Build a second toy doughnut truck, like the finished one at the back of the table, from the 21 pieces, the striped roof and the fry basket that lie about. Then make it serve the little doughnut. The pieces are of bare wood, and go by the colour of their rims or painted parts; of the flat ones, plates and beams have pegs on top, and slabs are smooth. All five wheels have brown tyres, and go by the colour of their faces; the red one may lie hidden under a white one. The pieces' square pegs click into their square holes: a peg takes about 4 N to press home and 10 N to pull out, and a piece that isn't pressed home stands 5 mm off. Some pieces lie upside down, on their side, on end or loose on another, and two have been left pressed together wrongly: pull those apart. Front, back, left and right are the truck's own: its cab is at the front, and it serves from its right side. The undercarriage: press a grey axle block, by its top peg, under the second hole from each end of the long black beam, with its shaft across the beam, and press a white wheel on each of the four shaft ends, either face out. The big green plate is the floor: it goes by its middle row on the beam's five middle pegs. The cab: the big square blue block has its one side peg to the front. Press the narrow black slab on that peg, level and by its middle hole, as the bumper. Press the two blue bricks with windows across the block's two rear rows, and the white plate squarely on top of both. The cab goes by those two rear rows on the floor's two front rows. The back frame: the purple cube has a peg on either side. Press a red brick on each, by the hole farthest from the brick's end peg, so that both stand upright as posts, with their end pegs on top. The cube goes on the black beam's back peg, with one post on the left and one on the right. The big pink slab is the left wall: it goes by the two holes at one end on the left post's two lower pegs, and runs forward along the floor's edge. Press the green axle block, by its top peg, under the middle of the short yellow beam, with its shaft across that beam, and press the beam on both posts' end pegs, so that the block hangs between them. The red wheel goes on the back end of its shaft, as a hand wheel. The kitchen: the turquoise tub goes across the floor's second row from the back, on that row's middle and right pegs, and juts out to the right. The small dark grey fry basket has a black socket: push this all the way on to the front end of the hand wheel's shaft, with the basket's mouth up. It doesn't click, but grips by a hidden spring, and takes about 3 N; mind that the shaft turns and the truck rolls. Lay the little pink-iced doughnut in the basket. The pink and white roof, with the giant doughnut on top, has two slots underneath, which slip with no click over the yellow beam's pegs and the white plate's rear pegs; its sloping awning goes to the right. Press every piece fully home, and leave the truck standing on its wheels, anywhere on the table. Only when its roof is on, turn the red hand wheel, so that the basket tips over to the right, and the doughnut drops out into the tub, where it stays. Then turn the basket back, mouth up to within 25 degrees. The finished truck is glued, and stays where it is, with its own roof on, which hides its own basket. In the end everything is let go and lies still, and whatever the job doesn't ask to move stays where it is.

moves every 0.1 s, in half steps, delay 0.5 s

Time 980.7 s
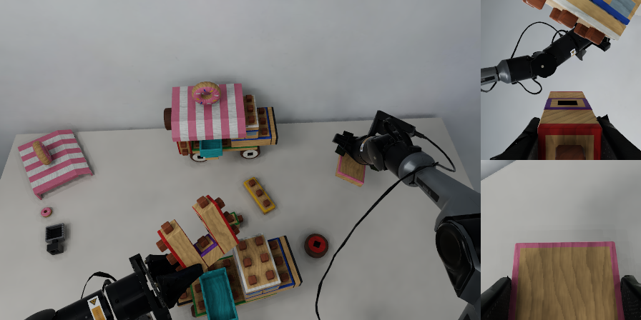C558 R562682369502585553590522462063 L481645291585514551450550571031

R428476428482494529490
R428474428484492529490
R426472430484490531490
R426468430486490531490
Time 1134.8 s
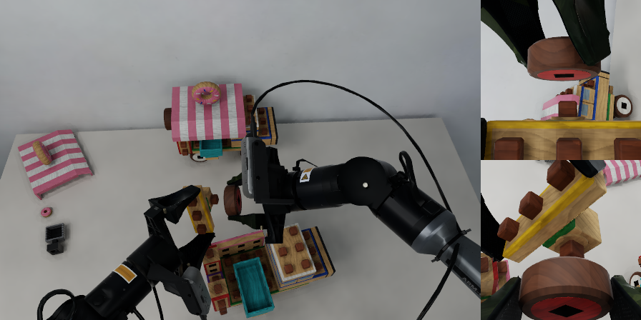C558 R494636312424562519496466594051 L483636310560517578519592465095

hold
hold
hold
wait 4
R498500500
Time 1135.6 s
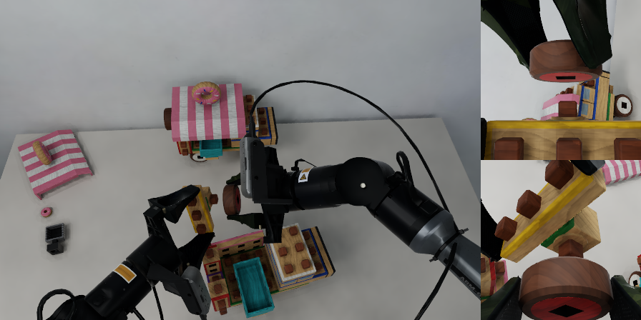C558 R494636313424562520496466594051 L483636310560517578519592465095

R494502502502500502490
R490504503
R488506503506498502490
R488506501
R488506499
R490506499502498502490
R492504500
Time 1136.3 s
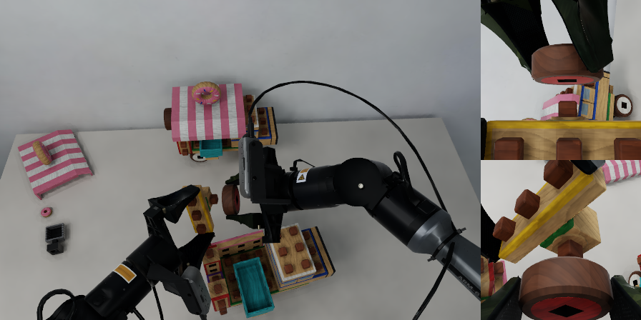C558 R493637313424562521497465594051 L483636310560517578519592465095

R494502500
hold
hold
hold
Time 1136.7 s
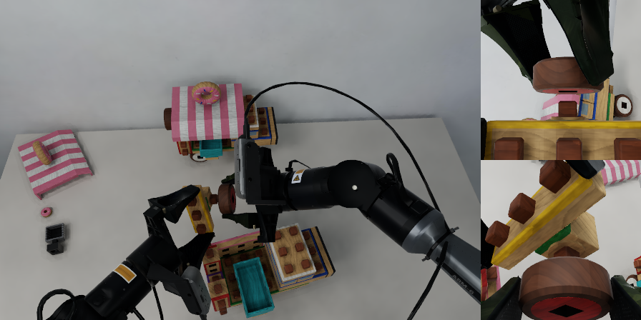C558 R491638314424561521496463593051 L483636310560517578519592465095

hold
R498500496504496502490
R500500496506494502490
R500500496504496500490
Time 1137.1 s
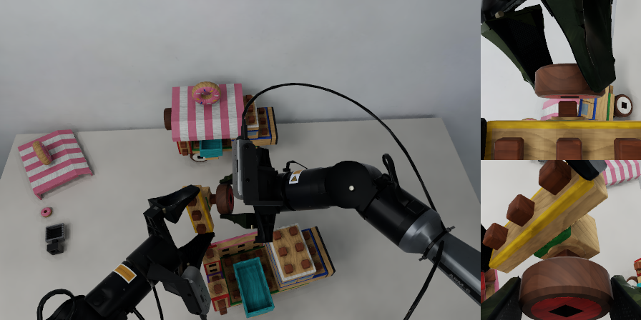C558 R491638314424561521496463593051 L483636310560517578519592465095

hold
R502496500
R502496500
R502496500
R502496500
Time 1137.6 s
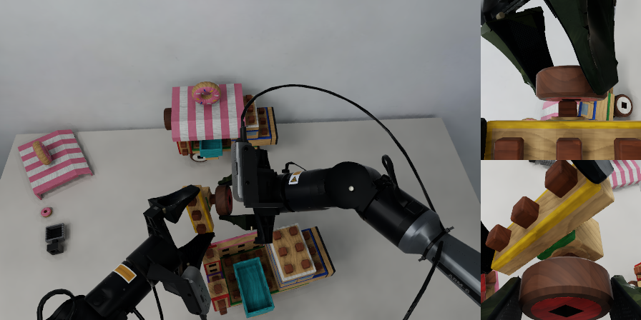C558 R490639313423560520494461592051 L483636310560517578519592465095

R502496500
R502496500
R502496500
R502496500
R500496498
R500496498
R500496500
R502496500
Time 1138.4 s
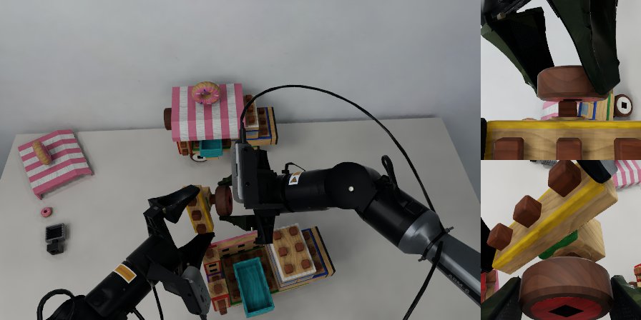C558 R490639313423561521494461592051 L483636310560517578519592465095

R500496498
R500496500
R500496500
R502496500
R500496498
R500496498
R500496500
R500496500
R500496498
R500496498
R500496500
R502496500
R502496500
R502494500502502500490
R502494500
R502494500
R502494500
R500494500
R500496500
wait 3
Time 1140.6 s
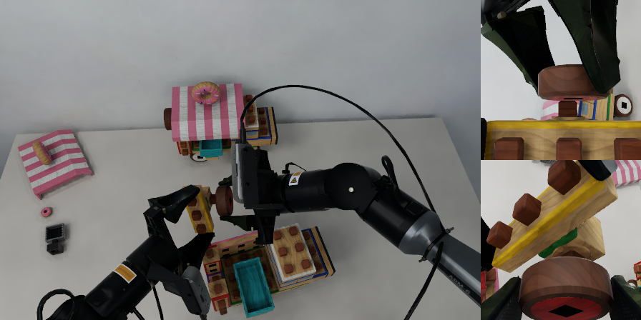C558 R491639313423561521494461592051 L483636310560517578519592465095

hold
L502500498
L504500496
L504500496
L506500494500502500490
L506498494
L508498494500504500490
L508498492
L508498492
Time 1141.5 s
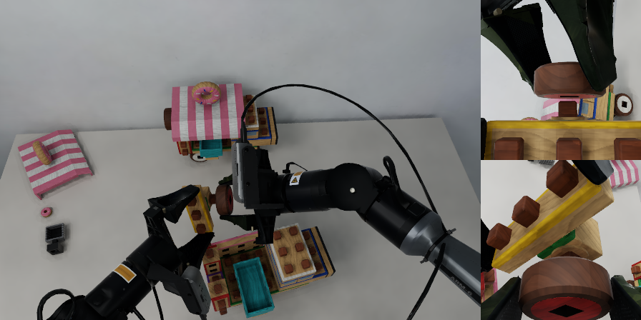C558 R491638313423560522495460592051 L482636310560517578519592465095

L508498492
L508498492500504500490
L508498492
L508498492
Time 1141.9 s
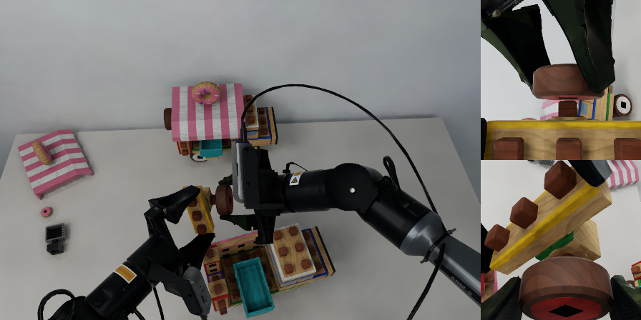C558 R491638313423560522495460592051 L483636310560517578519592465095

L508498494
L508498494
L508498492
L508498492
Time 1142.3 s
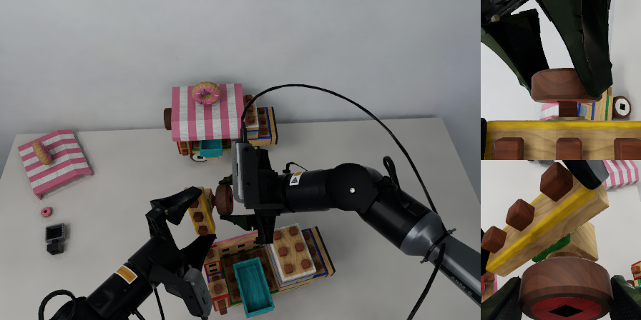C558 R491638314423560522495460592051 L483636309560518578519591464095

L508498494
L508498494
L506500494
L506500494
L506500494
L506500494
L506500494
L506500494
L506500494
L506500494
L506500494
L504500496
L504500496
L504500496
L502500496
L502500498
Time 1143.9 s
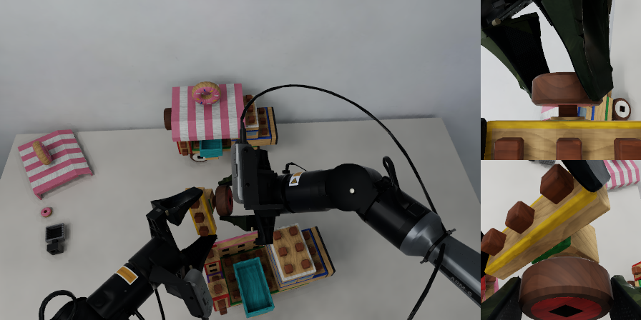C558 R490638313423561521494460592051 L484636309561517577519591464095

L500500500
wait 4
R496500496500502502490 L504496500502500500490
R492502492500506502490 L506490498504500498490
R488502491 L510484499506502498490
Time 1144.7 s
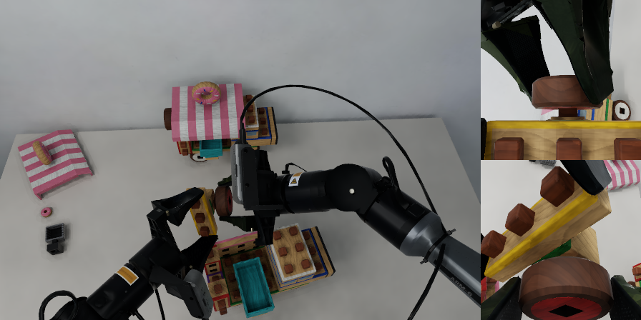C558 R490638313423560521494460592051 L484636309562517577519591464095

R486502491 L512478499506504496490
R485504489498498500490 L516470495510506497490
R481504487 L520464495512506495490
R479504487 L522458495514508495490
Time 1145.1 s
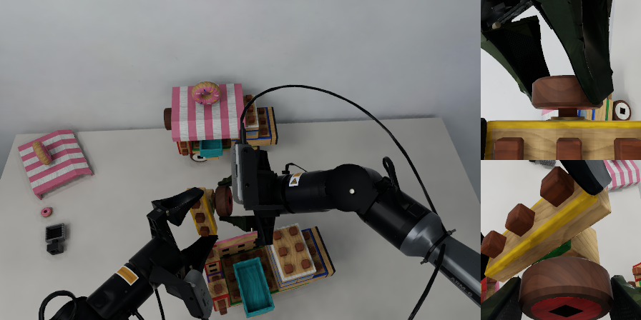C558 R490638313423560522496461592051 L484636309562517577519592465095

R477504487498494502490 L524452493514508493490
R479506487498494502490 L522454495512506493490
R479506487498494502490 L522456495513506491490
R483506489 L516466497508504492490
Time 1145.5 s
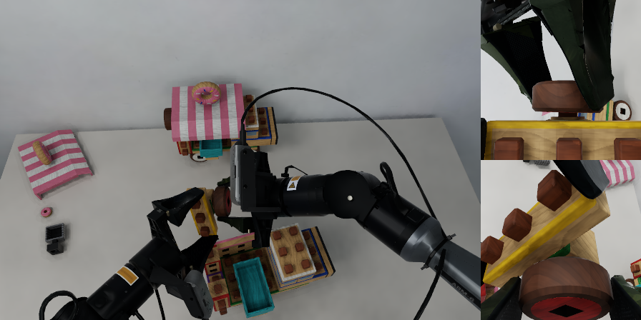C558 R490638313424560524498461592051 L485636309562516577519592465095

R486506491498496500490 L512476499506502494490
R490506493 L510482499504502494490
R490506493 L508486498502502496490
R492506494 L508486498
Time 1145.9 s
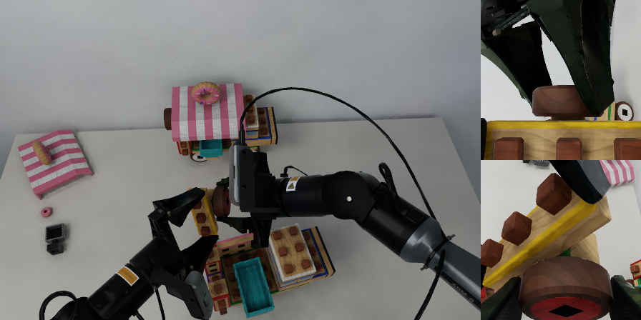C558 R489638313424560525498460592051 L485635309562516577518592466095

R494504496498498498490 L504492500500500496490
R496504496 L502498500498500496490
R498504498 L500502502496498498490
R498504498 L498504502
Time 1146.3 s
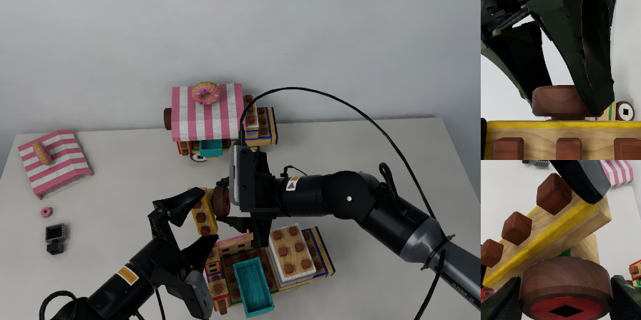C558 R489638313423559525498460592051 L485635309562516577518592466095

R498504498 L498504502
R496504496 L498504502
R496504496 L498504502
R496504496 L498504500
R496504496
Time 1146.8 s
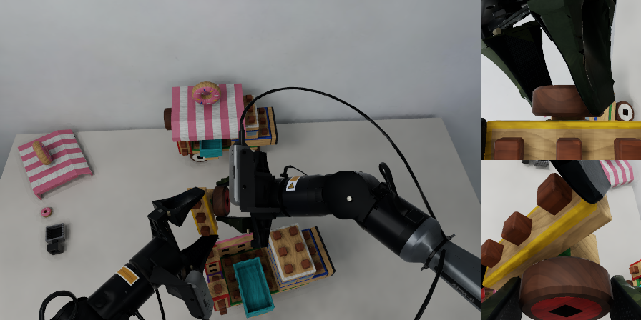C558 R489638313423559525498460592051 L485635309562516577518592466095

R498504498
hold
hold
hold
hold
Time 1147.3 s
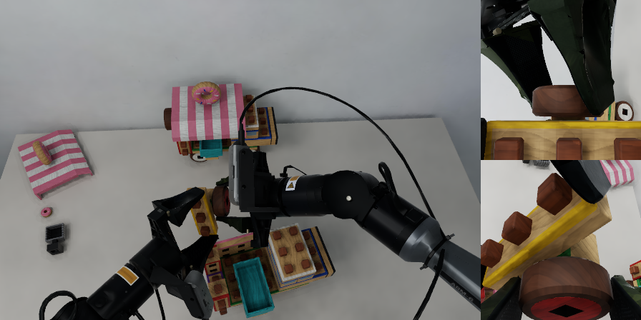C558 R489638313424560524498460592051 L484635309562516577518592466095

hold
hold
R500500498500500500514
R500500498500500500511
R500500498500500500509
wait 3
